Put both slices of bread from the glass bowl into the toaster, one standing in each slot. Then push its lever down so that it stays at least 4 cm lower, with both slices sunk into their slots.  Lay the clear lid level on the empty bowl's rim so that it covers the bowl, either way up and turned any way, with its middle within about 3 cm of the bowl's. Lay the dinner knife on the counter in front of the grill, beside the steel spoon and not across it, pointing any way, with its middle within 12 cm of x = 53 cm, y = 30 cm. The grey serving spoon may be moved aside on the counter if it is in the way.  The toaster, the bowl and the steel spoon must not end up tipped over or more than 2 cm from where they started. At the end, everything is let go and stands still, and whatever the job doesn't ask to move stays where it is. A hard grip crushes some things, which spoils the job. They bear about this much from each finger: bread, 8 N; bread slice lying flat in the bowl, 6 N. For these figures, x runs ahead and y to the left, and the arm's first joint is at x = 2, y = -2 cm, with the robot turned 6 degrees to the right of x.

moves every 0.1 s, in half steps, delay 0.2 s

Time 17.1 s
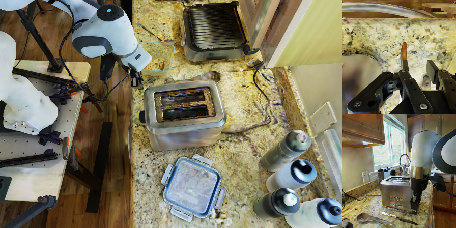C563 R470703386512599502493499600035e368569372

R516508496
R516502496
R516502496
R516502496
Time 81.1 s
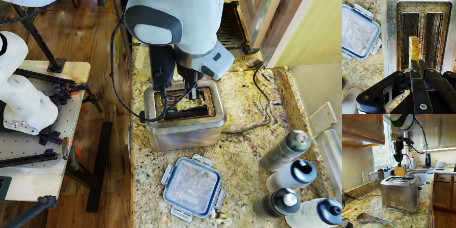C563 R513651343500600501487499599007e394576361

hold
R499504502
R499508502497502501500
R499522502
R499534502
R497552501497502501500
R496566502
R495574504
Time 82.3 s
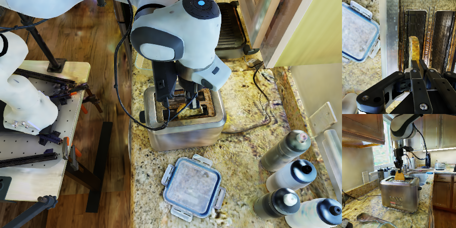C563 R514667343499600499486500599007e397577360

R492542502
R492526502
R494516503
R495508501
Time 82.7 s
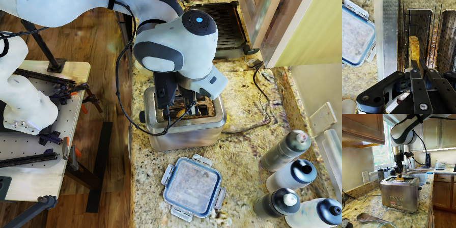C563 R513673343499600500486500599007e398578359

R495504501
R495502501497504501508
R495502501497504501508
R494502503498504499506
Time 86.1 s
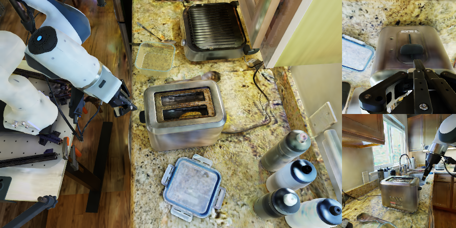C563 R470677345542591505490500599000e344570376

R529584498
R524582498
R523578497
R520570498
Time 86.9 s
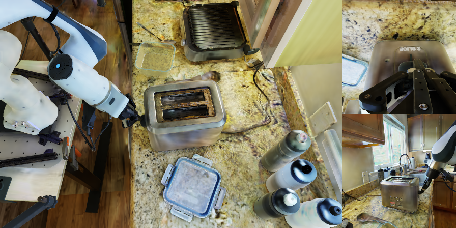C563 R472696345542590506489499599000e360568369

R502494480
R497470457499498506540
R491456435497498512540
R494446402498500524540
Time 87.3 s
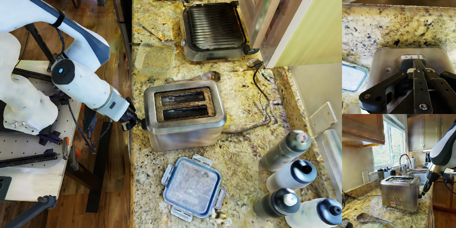C563 R471698343541591505489500599003e362568368

R499442377497502533540
R509446355497504542533
R518454340497504549524
R525466344497504549514
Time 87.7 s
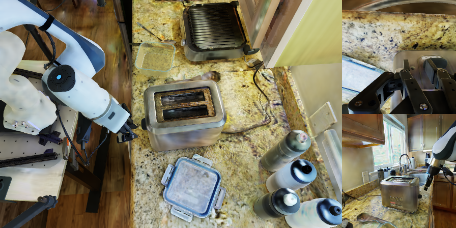C563 R468690327529596503490500599042e362568368

R533480351497504549505
R531494382499504541500
R530502409500504532500
R524506442501502522500
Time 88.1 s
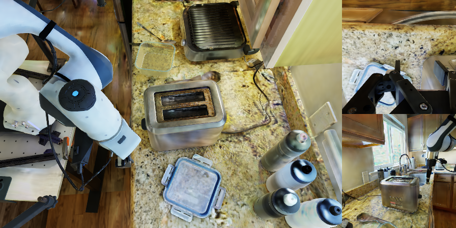C563 R469684306509600500492501600056e370569364

R517504466501500514500
R511502481500500512500
R505498487499500509500
R503498490499500509500
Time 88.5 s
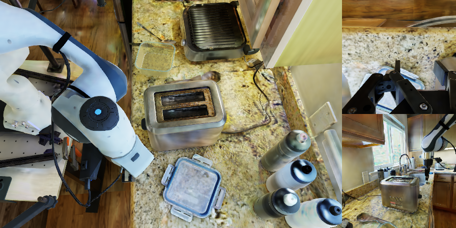C563 R472685300503600500493500600056e377571359

R503498490500500507500
R505500491500500507500
R506502494
R505502496
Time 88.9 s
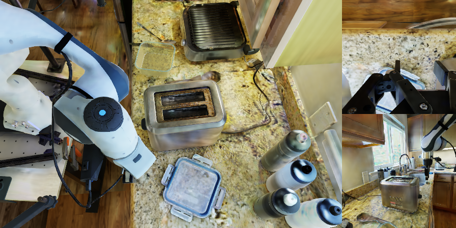C563 R472684299500600500493500600056e379571358

hold
hold
hold
R496498502
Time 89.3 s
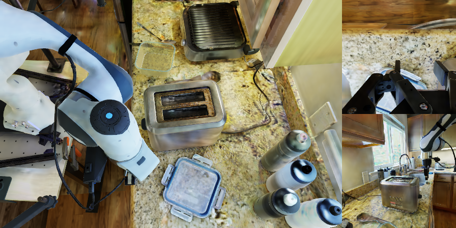C563 R473685299499600500493499600056e380571358

R496498502
R496498502
R496498502
R496498502
R496498502
R496498502
R496498502
R496498502
R496498502
R496498502
R496500502
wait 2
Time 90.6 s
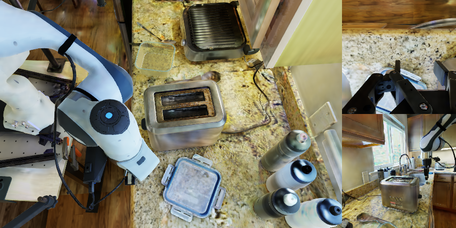C563 R472684299499600500493500600056e380571358

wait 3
R509500496498498499500e505502499
R530498492498494499500e521508491
R564498486498488499500e544516479
R603498478497482501500e576530465
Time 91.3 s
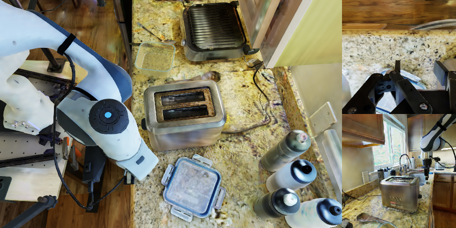C563 R473684299499600500493500600056e381572357

R639508471496476502500e606548448
R664520468500470504500e631566437
R677534468501468505500e644584426
R682544469504468505500e648598424
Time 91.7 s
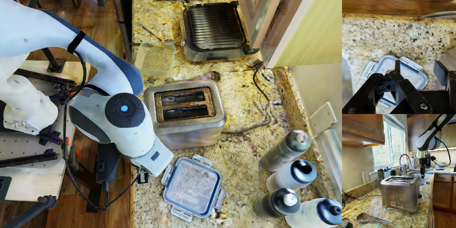C563 R489682298500600497483503598056e390576354

R675552472505470503500e641608427
R662554476506474501500e629612431
R641552480506476501500e611610439
R615546481506480501500e591598451
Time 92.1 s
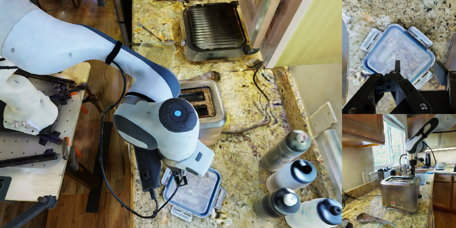C563 R511687297500600498470502595056e405586346

R585536484504486500500e569580461
R556526486504490500500e545558473
R535518488504492500500
R524514491503494502500
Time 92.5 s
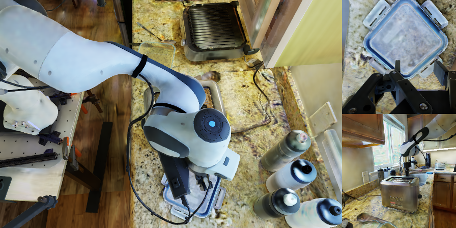C563 R521691296500600499465501594056e413594342

R517512494502494501500
R515514497502494501500
R514516499502494501500
R513516498
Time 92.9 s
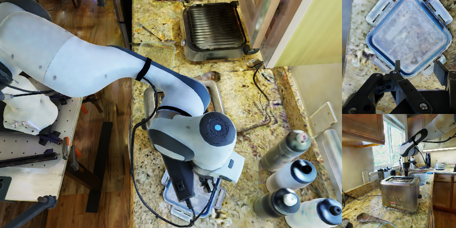C563 R522690295500600499464501593056e415596341

R511512497
R506506497
hold
R500496500
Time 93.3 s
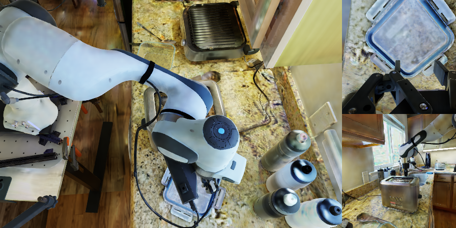C563 R524693294499600500463500593056e416598340

R499496502
R496496502
R496498502
R496498502
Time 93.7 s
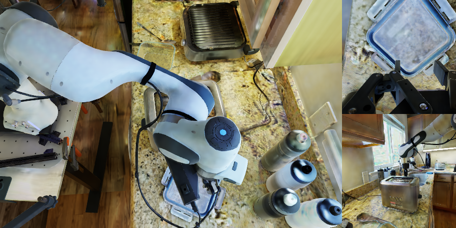C563 R524692294499600500462500593056e416598340

R496498502
R496498502
R496498502
R496498502
R496498502
R496498502
R496498502
R496498502
R495498501
R495500501
R496500500
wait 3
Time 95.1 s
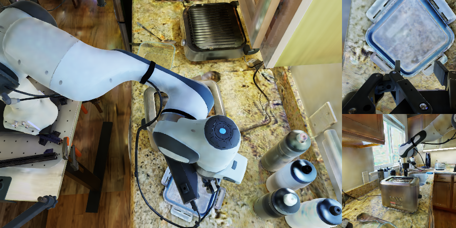C563 R524692295499600500462500593056e416598340

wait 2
R512510503502502497500
R524518507502502492500
R556540519506502485500
R586560531509502477500
R615586545514502471500
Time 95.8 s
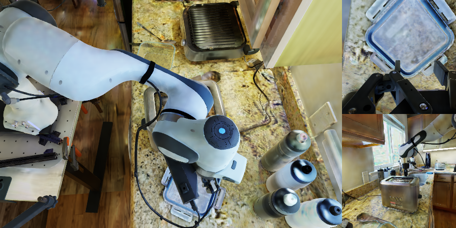C563 R526694296502600500462500593056e417600340

R632604551516502468500
R624608541514502471500
R610606529512504475500
R582590515509504480500
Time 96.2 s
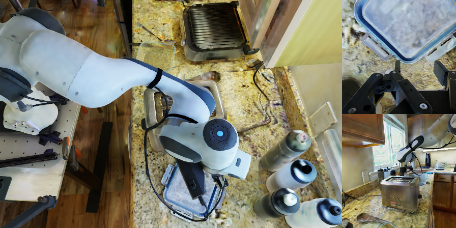C563 R538705302513599505462500592056e421605339

R560576504508502486500
R535554495506502490500
R522538490505502491500
R506522478504506493500
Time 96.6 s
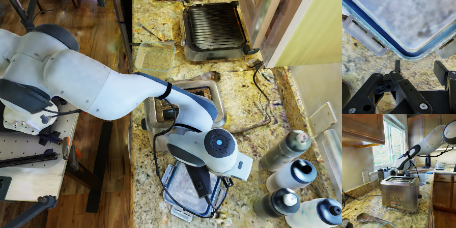C563 R544718304518598507463501593056e425613337

R491514467505510496500
R477512452504516498500
R467510442502522501500
R456510436501528503500
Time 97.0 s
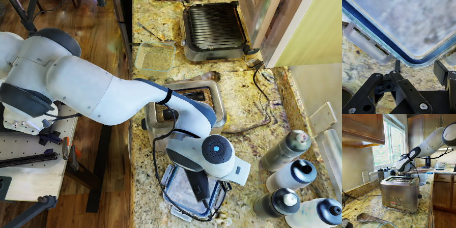C563 R543719300519598507466500594056e425614336

R450508434500530504500
R446506437501532505500
R447502440501532505500
R444500445500534507500
